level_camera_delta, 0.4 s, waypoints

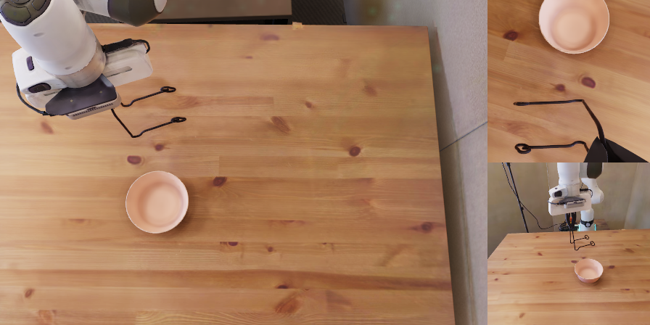R -255 779 303, 1 100 -2, -95 1 -32, 5. Camera 954, 0 97 23, 100 1 0

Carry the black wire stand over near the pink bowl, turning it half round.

R429507492502540501495
